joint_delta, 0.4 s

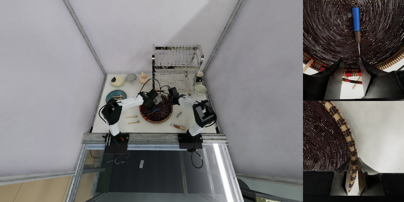R joints 25 94 51 -16 8 10, 326 -174 46, 52 9 -85, 21 -98 3, 14. L joints -48 103 74 -42 2 11, 245 34 79, 19 -27 -95, -86 -50 -3, 34. Camera -190 -4 979, 50 2 -87, 1 -100 -2

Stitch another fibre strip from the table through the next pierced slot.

R501503501488503502486 L553405468393563687501
